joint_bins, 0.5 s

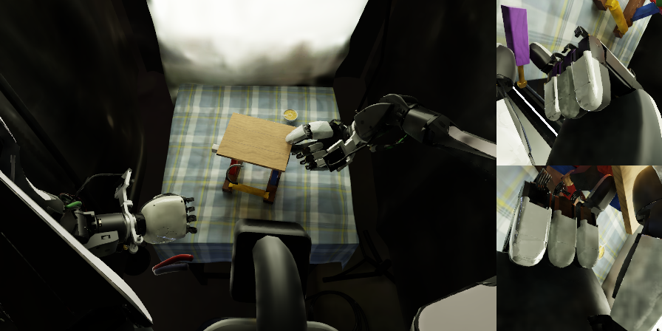R joints -16 -62 73 31 -53 30, 406 -62 141, 42 91 1, 1 -1 100, 18, tips 45 95 66, 46 50 71, 24 75 6, 38 73 -9, 50 73 -26. L joints 93 -36 34 20 -64 105, 253 222 33, 1 3 -100, 24 -97 -3, 14, tips 39 -92 70, 39 -50 72, 23 -73 11, 38 -73 -4, 48 -73 -18. Camera -12 25 755, 50 1 -86, 3 -100 1

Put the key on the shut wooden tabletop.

128 128 128 128 128 128 68 128 129 128 128 127 128 128 128 128 128 128 128 128 128 128 74 168 99 150 178 135 0 128 128 128 128 128 128 128 128 128 128 128 128 128 128 128
